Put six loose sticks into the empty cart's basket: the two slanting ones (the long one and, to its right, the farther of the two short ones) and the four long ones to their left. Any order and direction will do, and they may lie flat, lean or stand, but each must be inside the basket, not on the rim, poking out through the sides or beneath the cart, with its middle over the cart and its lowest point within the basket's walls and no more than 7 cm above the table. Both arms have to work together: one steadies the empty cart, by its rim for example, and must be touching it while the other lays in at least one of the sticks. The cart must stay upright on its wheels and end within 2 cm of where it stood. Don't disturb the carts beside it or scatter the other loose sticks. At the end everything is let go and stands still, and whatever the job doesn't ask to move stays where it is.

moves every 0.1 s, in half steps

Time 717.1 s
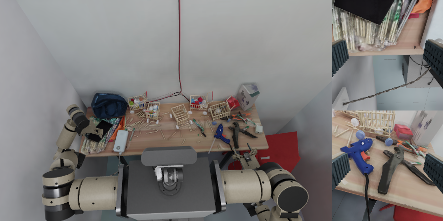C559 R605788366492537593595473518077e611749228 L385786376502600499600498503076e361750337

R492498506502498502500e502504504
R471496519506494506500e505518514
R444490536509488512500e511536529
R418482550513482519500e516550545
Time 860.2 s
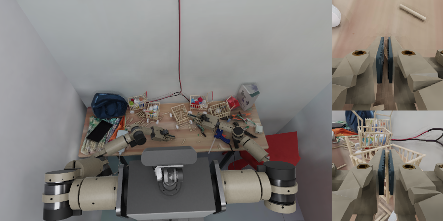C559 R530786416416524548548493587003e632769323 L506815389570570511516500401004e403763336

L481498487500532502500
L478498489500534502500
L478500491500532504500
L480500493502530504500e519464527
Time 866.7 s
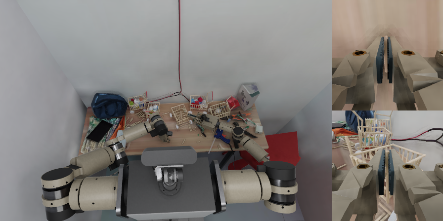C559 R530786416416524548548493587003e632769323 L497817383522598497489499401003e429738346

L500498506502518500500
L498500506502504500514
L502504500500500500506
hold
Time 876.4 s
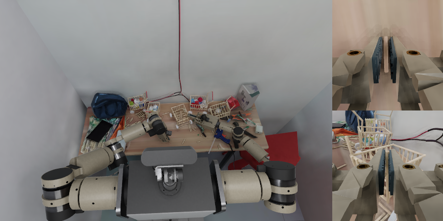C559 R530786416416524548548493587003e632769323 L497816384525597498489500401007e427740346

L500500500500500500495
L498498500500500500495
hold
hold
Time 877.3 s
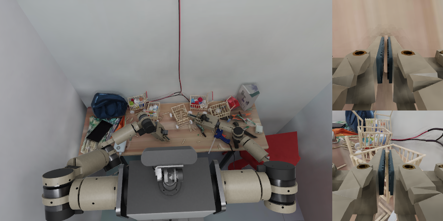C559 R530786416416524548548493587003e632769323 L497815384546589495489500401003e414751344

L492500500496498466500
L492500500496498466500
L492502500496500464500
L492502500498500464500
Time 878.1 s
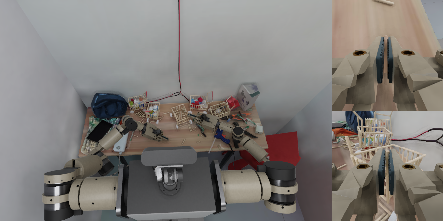C559 R530786416416524548548493587003e632769323 L496810384572569492489500401003e401761338

L500476492
L500496498
hold
hold
L506482506496494498500
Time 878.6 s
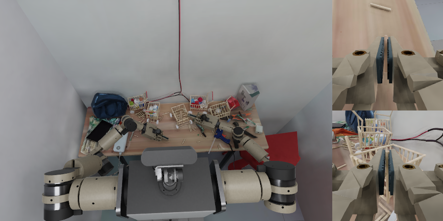C559 R530786416416524548548493587003e632769323 L496808383572569492490499400003e400761338

L512466511490488496500
L515460513490486494500
L515460515490484494500
L513462517488484493500
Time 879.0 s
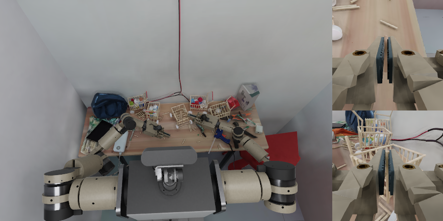C559 R530786416416524548548493587003e632769323 L499800386576565495501491400003e402761338

L515462517488486493500
L515462517488484491500
L515462519488484489500
L515464519488484489500e498494506
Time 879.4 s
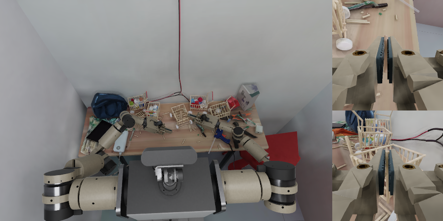C559 R530786416416524548548493587003e632769323 L502791390580559499512482402003e403760339

L515464521488482491500e496494508
L513466523488482491500
L515466525488482489500
L517468527487480487500
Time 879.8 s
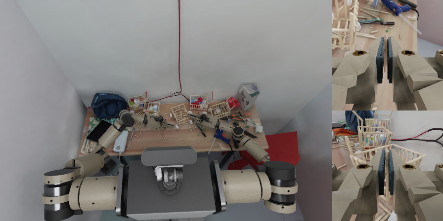C559 R530786416416524548548493587003e632769323 L505784395584553506524471407003e404759339

L517470527487480487500
L517474529486480489500
L517476531486478489500e502502498
L515480527490478490500e496504498
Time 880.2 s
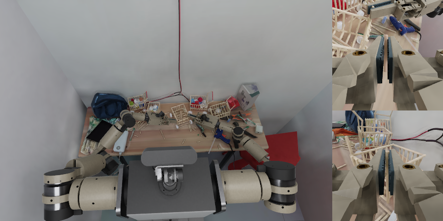C559 R530786416416524548548493587003e632769323 L509778402587547515536460416003e407760338

L511488523492482492500
L509492518492486494500
L511494521490482496500
L513494523488480493500
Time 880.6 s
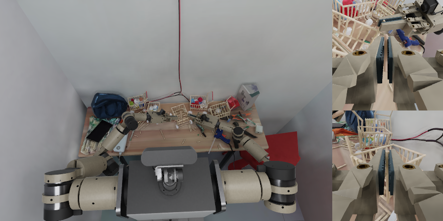C559 R530786416416524548548493587003e632769323 L511777407586544524545453424003e409761336

L513494519490484494500e498502500
L511500521490482496500e496500502
L509504524490478498500
L509502518492482498500
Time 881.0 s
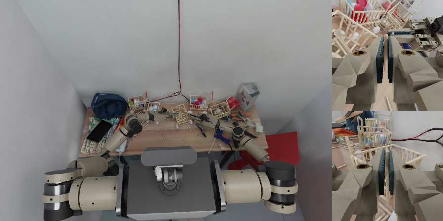C559 R530786416416524548548493587003e632769323 L513776411584544533553446434003e411762335

L511504517490482498500
L511508521486478497500e512498499
L509508516490482500500e498494508
L507512516490482502500
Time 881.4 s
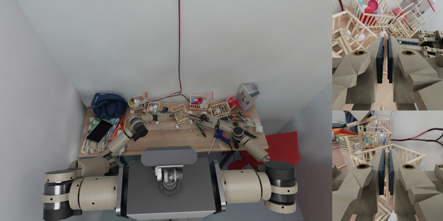C559 R530786416416524548548493587003e632769323 L515778416578546542562440449003e414762334

L509514518486478501500
L509512512490484500500e512492505
L510514510490484500500e503488512
L505522516486480503500
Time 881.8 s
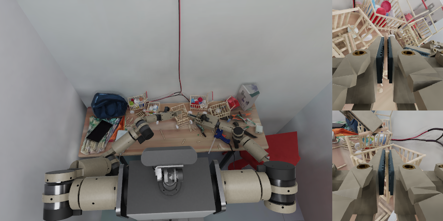C559 R530786416416524548548493587003e632769323 L517782419571551548569437465003e419760334

L507514512488484501500
L508514510488486501500
L508522510484482503500e511476519
L508516508486484503500e501476524
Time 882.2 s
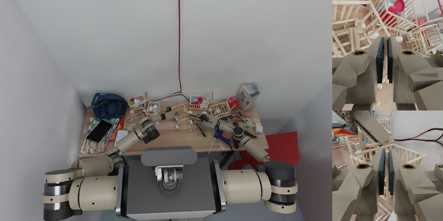C559 R530786416416524548548493587003e632769323 L518786421564558551574435481003e424756336

L502520508488486503500
L504524508486482501500
L506520506486484503500e513474517
L506520504486486503500e507466524
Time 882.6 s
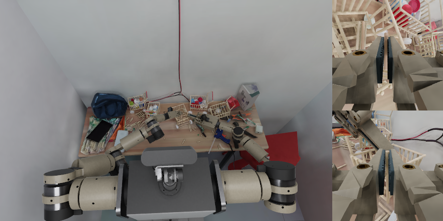C559 R530786416416524548548493587003e632769323 L519791423556565552576435498003e427751338

L502524506486486503500
L504516502490490502500
L504512502496496500500
L502516502498498500500
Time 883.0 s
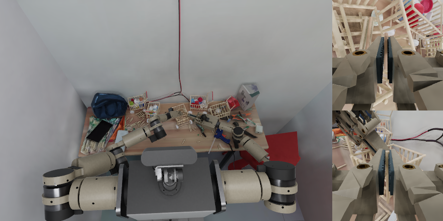C559 R530786416416524548548493587003e632769323 L520795423553568551577436506003e429747341

L500510500498498500514
L500502500500500500507
hold
hold
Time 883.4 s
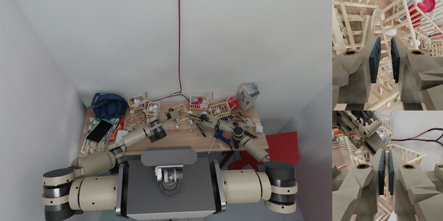C559 R530786416416524548548493587003e632769323 L520796423552568551577436507011e429747341

hold
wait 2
L496480492
L491460484
L487448477500502502500
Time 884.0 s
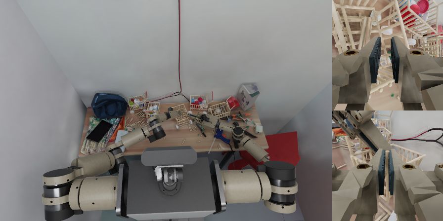C559 R530786416416524548548493587003e632769323 L518790421552569551577437506011e427748341

L485442475
L485440473502502502514
L483442471504504502514
L481442469502504502510
